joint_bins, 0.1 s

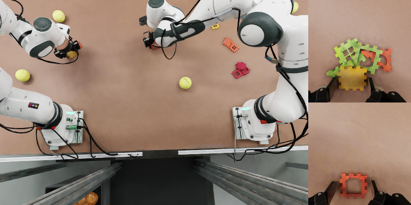R joints 36 46 17 -95 -18 138 37, 427 1 9, 0 0 -100, 41 -91 0, 68. L joints -13 14 15 -159 49 179 -77, 378 496 12, 12 7 -99, 49 -87 0, 61. Camera -168 23 1052, 22 -1 -97, -3 -100 0

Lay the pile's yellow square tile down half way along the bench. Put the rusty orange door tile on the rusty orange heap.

128 128 128 128 128 128 128 197 127 129 128 129 128 128 127 174
